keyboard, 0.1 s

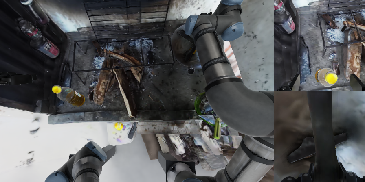R 385 703 518, 0 100 0, 83 0 56, 45. L -417 403 186, 4 88 47, 100 0 -10, 88. Camera 813, -3 95 30, 100 3 0

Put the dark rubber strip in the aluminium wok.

R> f1 x34
